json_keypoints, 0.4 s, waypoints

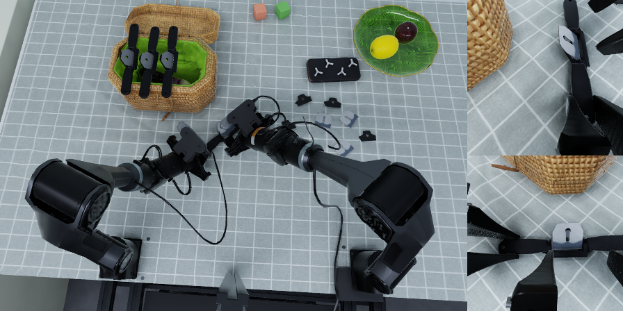R 328 37 45, 46 44 -77, 70 -72 1, 67. L 277 123 13, 52 -48 -71, -69 -73 -1, 24. Camera -4 32 878, 30 1 -95, 5 -100 0
{"right": {"points": [273.7, -15.5, 138.1, 298.1, 68.2, 44.9, 358.6, 6.1, 45.4]}, "left": {"points": [214.8, 179.7, 98.4, 262.1, 106.7, 12.9, 292.0, 138.4, 13.5]}}

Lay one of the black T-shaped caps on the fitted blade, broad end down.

{"right": {"points": [314.5, -74.4, 169.4, 322.9, -18.4, 54.5, 365.3, -97.2, 54.0]}, "left": {"points": [214.7, 179.4, 98.6, 270.1, 115.0, 13.3, 283.8, 129.5, 13.5]}}
